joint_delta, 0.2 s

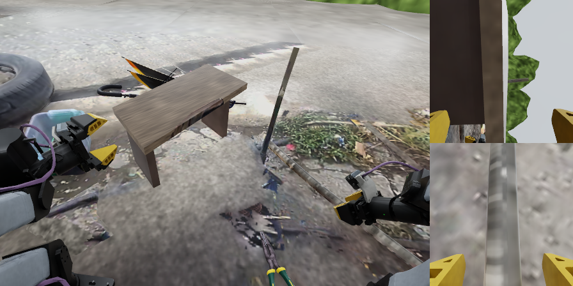R joints -33 95 38 -18 -42 -65, 297 -372 25, 53 44 -72, 62 -78 -2, 56. L joints 27 52 11 42 57 -93, 283 296 221, 86 -51 1, 1 3 100, 76. Camera -101 -1 556, 76 5 -65, 10 -99 4

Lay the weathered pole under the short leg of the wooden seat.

R507499480534505513499 L500500500499500500499
